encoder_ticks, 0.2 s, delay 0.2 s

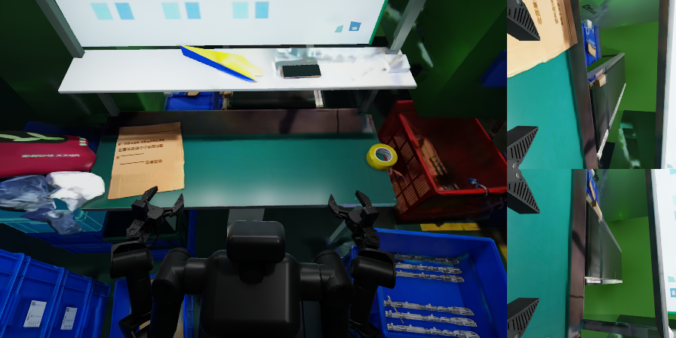R joints 33 -8 -55 -158 -41 53 29, 375 -360 167, 94 22 -27, 21 -98 -5, 108. L joints 33 13 54 -154 35 50 -34, 372 347 157, 92 -25 -29, -27 -96 -2, 108. Camera -126 -4 1182, 51 1 -86, 2 -100 0
2425,1962,1424,252,1584,2648,2381,108,2419,2198,2657,293,2450,2616,1664,108

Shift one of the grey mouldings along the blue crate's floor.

2464,1933,1396,298,1449,2617,2217,108,2419,2198,2657,293,2450,2616,1664,108
